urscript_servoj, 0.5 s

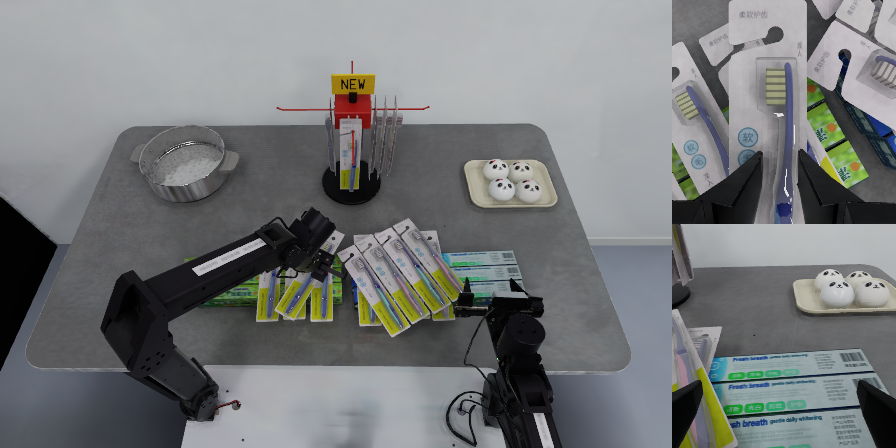R joints 3 2 0 -12 3 2, 239 -304 112, 97 -2 -26, -2 -100 -3, 92. L joints -43 90 67 -44 -8 -14, 282 73 108, 36 -17 -92, -46 -89 -2, 20. Camera -153 3 918, 56 3 -83, 2 -100 -2
servoj([0.0604, 0.0333, 0.0066, -0.2020, 0.0534, 0.0383]) # right
rq_move(0) # right
servoj([-0.7466, 1.5627, 1.1680, -0.7610, -0.1398, -0.2359]) # left
rq_move(198) # left

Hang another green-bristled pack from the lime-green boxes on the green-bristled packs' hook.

servoj([-0.9196, 1.5161, 1.1236, -0.5137, -0.4935, -0.4284]) # left
rq_move(255) # left
